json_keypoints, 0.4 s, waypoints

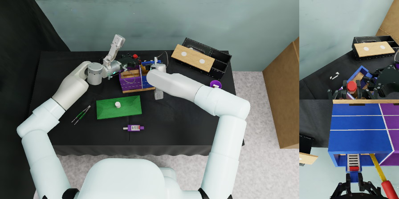R 631 -58 193, 64 8 -76, -12 99 1, 16. L 638 28 250, 61 -63 -48, -63 -75 18, 19. Camera 46 -43 1177, 37 0 -93, 0 -100 -1
{"right": {"points": [554.2, -68.2, 284.5, 633.3, -75.9, 192.9, 629.0, -40.4, 193.1]}, "left": {"points": [565.1, 103.7, 307.6, 626.2, 13.5, 253.6, 650.7, 42.6, 246.6]}}

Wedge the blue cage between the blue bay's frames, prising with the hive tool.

{"right": {"points": [553.9, -67.4, 272.5, 632.3, -68.1, 181.1, 629.8, -48.3, 181.0]}, "left": {"points": [564.5, 103.2, 307.4, 631.7, 20.2, 251.9, 644.4, 35.2, 248.3]}}
